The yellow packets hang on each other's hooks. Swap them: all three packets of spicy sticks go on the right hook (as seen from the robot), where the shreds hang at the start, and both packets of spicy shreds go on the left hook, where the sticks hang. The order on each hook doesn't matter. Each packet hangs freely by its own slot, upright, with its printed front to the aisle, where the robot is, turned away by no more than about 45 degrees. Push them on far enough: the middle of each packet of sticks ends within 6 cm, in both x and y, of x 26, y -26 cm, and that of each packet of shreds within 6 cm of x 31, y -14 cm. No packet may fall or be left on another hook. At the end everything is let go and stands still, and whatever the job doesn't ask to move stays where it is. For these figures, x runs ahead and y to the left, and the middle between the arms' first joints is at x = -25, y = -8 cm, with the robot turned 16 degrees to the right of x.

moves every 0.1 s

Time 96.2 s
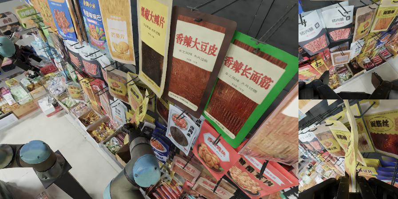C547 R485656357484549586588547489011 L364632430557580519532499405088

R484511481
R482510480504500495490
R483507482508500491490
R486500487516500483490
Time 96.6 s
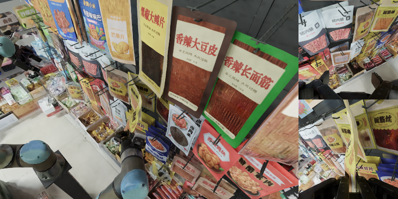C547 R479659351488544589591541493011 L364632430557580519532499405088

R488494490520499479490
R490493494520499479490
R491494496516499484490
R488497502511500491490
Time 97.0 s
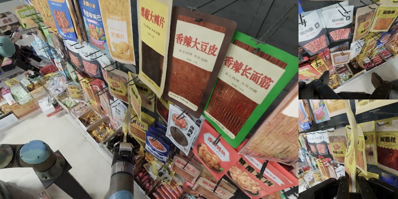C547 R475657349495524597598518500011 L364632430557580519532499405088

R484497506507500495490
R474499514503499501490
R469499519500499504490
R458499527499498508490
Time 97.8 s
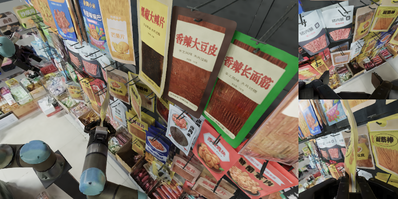C547 R445655368489522597594534503011 L364632430557580519532499405088

R440499543496500518490
R441498543496500519490
R441498543496500519490
R441498543496500519490
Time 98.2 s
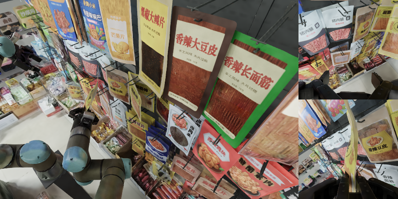C547 R424654384483523596583556501011 L364632430557580519532499405088

R441498544496499519490
R441498544496499519490
R442499545496500518490
R446498548496501515490
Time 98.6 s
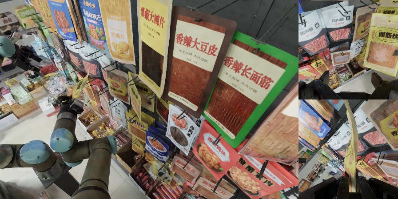C547 R402653401477523595567574498011 L364632430557580519532499405088

R449497552497500513490
R453497554497500511490
R454497554497500511490
R470497548498501508490
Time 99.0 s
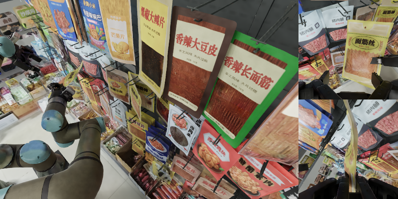C547 R385651421474523594556583496011 L364632430557580519532499405088

R485497544499500506490
R505497536
R515497534
R519498524
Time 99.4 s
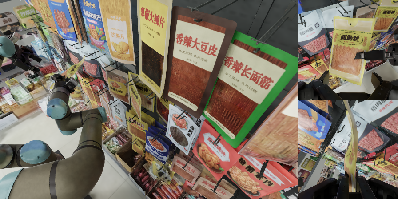C547 R385650433473522594553585495011 L364632430557580519532499405088

R516498518
R509499508
R504500504
hold
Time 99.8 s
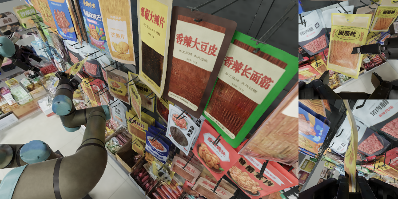C547 R389650437473522594553585495011 L364632430557580519532499405088

hold
hold
hold
R505498503499500499490
R510496506
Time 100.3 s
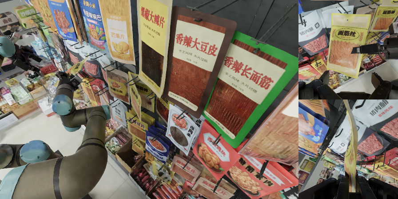C547 R390650438473523594553585495011 L364632430557580519532499405088

R513495508
R512495508
R510496507
R508498507
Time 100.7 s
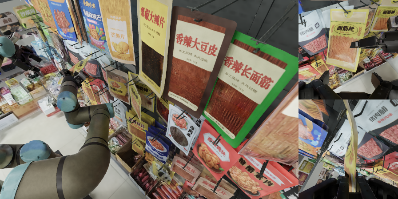C547 R394648441473523594554584494011 L364632430557580519532499405088

R505500504
R503501502
R503502500
R503504500
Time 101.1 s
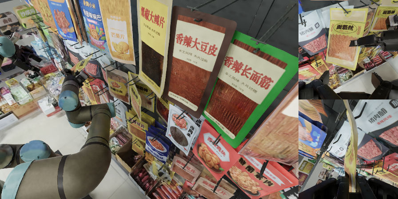C547 R396648442473523594554584494011 L364632430557580519532499405088

R503505500
R503504501
R510513503502498490490
R516521505504496481490
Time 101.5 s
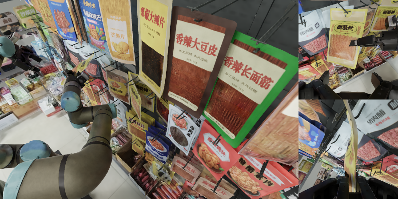C547 R398651442474523594559580496011 L364632430557580519532499405088

R521527506506496474490
R522525506506497474490
R524523507507497474490
R526521508507497474490
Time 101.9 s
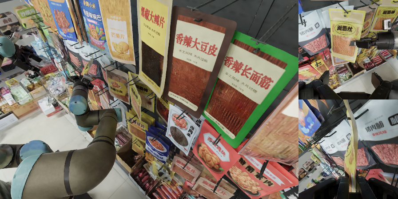C547 R405659444477524594580560504011 L364632430557580519532499405088

R526519509507497475490
R526517508508497475490
R527514509508497475490
R527512510509497475490
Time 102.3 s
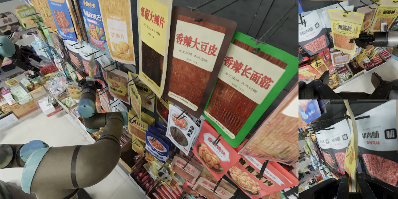C547 R416666448481521596596526513011 L364632430557580519532499405088

R528508512510498475490
R528506514511498476490
R518502509507499485490
R507501504503500494490
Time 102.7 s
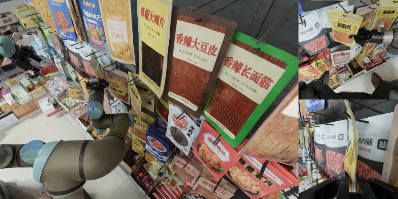C547 R425668452484515598599499516011 L364632430557580519532499405088

hold
hold
hold
hold
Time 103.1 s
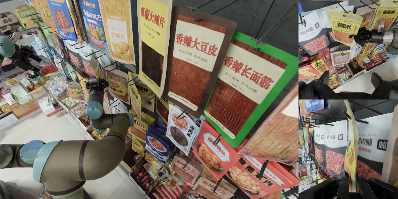C547 R424667452484515598599499516011 L364632430557580519532499405088

R499500500500500500514 L507492493500501500500
R500500500500500500514 L514485486500503500500
R502500488500500500514 L523475477501505501500
R505500476500500500507 L526472474501506501500
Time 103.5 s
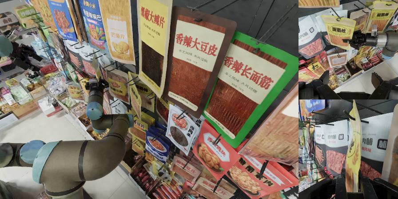C547 R424668451484515598599499516025 L368627426558580517530499404088

R508499461 L529469471501506500500
R509499457 L529469471500506500500
R509499453 L529469470500506500500
R509498454 L529469470500506500500
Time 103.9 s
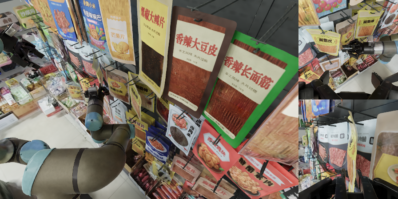C547 R427668436484515598599499516025 L379616415558580513522500402088

R510497451501503506475 L529470470500506500500
R511496450503506512475 L529469471500506500500
R525493452506512522475 L528469471500507500500
R537490456508516529490 L528470471501506500500
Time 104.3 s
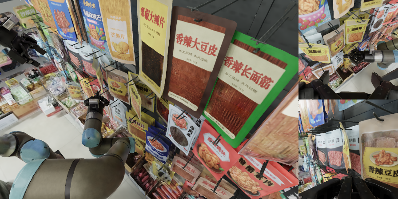C547 R431667418489510599599512509000 L389605404559580508514500401088

R547489458509519533500 L522476476501505500500
R547489459508518533500 L517481482500504500500
R547489459508518533500 L508490491
R547489459509518534500 L504496496
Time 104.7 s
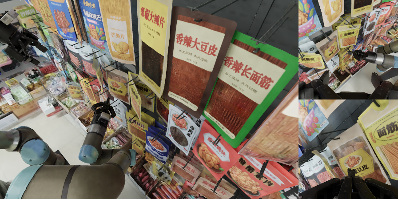C547 R450662401515498599581557489000 L396597397559580505509500400088

R547490458509519533500
R546490458509519533500
R546490458509518533500
R546490458509518533500
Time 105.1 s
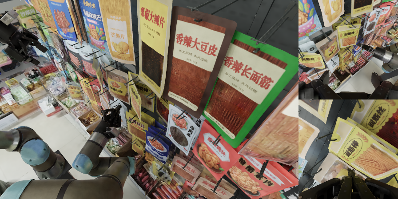C547 R467659385539498592546587482000 L396597397559580505509500400088

R547491458509518533500
R547490458508519533500
R550493469508517531500
R552494480508516528500
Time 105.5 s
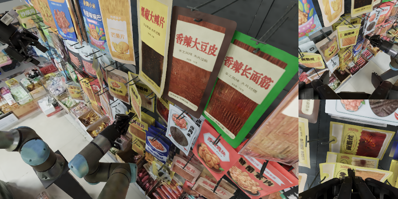C547 R485656372558509581503599487000 L396597397559580505509500400088

R550501512505510517500
R545504536502504507500
R542508553
R541508552
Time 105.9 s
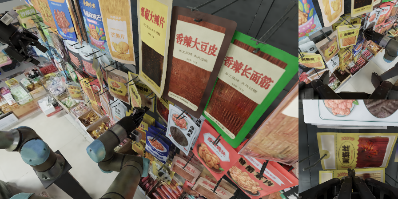C547 R502657384561512578492599490000 L396597397559580505509500400088

R537508546
R533507541
R527506533
R523505529
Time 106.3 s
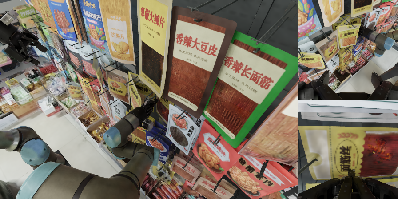C547 R513659399561512578492599491000 L396597397559580505509500400088

R516504519
R511503513
R508502509
R508502509
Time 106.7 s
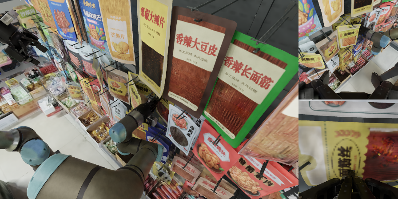C547 R517660404561512578492599491000 L396597397559580505509500400088

R509502509
R508502509
R508502509
R508502509
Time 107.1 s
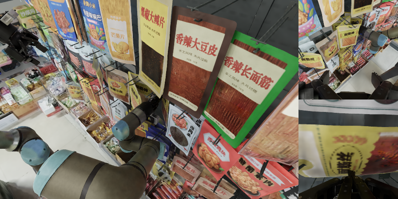C547 R520661407561512578492599491000 L396597397559580505509500400088

R506501506
R503501503
hold
hold
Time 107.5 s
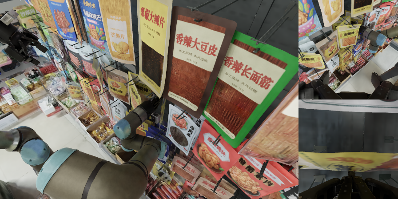C547 R521661408561512578492599490000 L396597397559580505509500400088

hold
hold
hold
hold
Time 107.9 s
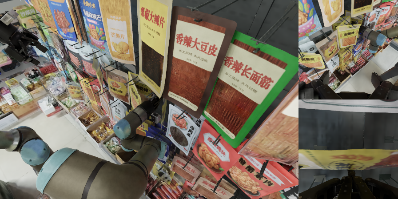C547 R521661408561512578492599490000 L396597397559580505509500400088

hold
hold
hold
hold
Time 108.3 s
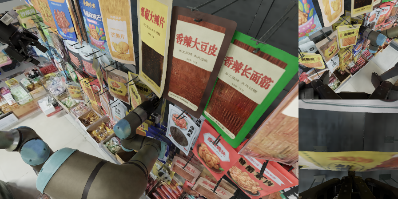C547 R521661408562512578492599490000 L396597397559580505509500400088

hold
hold
hold
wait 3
R493499490
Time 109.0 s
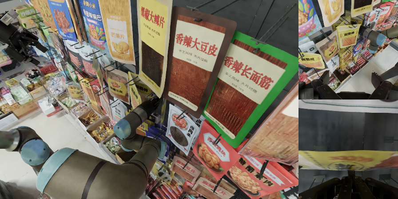C547 R521661408562512578492599490000 L396597397559580505509500400088

R485498481
R474496468
R470495463
R468495458
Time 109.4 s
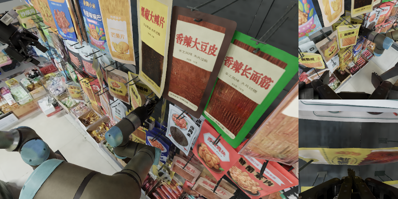C547 R514661399562513578492599490000 L396597397559580505509500400088

R468495459499500499500
R480499467489498487540
R493504476480496475540
R505509485473494467540
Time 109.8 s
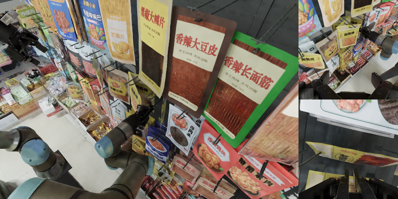C547 R506661386562513577512596474018 L396597397559580505509500400088

R507509488473494466530
R509509489473495466518
R509509489473495466506
R510510489473495467500
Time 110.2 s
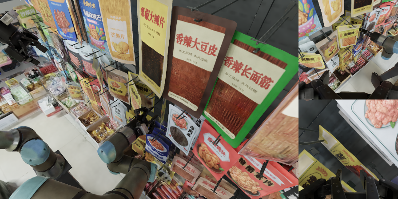C547 R510665382563514577551566446042 L396597397559580505509500400088

R509510490473494467500
R509509489473494467500
R509508490473495466500
R508506491478496472500
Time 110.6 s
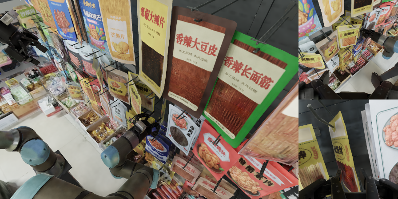C547 R513668378563514576574518435042 L396597397559580505509500400088

R506506493483497478500
R503504496491498490500
R500501498497499496500
R499500500
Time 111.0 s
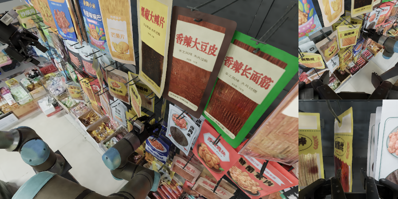C547 R514669377564514576577500436042 L396597397559580505509500400088

hold
hold
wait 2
R504500509
R510500519
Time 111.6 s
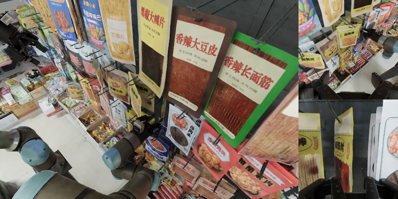C547 R515669379563514576577500436042 L396597397559580505509500400088

R511500528501499501493
R509501528503497503493
R499501524506494506493
R493501519509491509500
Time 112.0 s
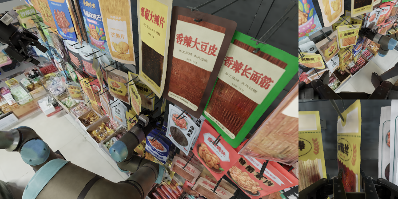C547 R517669388559513580580507440035 L396597397559580505509500400088

R489500516510489509500
R491500515510488508500
R492500513510487506500
R493499512510486505500
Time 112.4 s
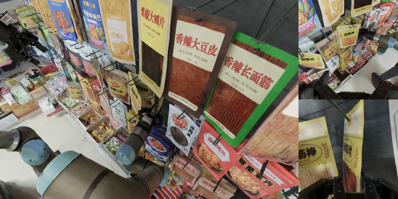C547 R513669393544506590587522456035 L396597397559580505509500400088

R494499511509485504500
R494499511509485504500
R498499511508485503488
R501500511508485502488
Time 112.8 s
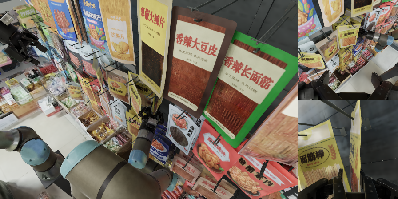C547 R511668398525497597592530477030 L396597397559580505509500400088

R505500509507485501488
R506501508507486501500
R505501505504491501476
R503501503502497500476
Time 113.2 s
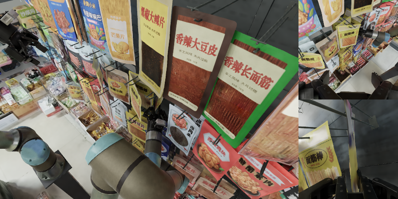C547 R513669400511490599594532493023 L396597397559580505509500400088

R501500500500500500477
R501500500500500500491
R500500500500500500492
R500500500500500500493
